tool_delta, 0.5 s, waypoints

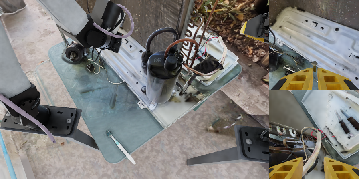R 332 397 393, -49 67 55, 84 53 10, 25. L -115 466 455, 6 74 66, 91 22 -34, 4. Camera 722, -6 89 45, 100 7 0

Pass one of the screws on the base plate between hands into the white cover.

R489409469515511532501 L544530430496538542498
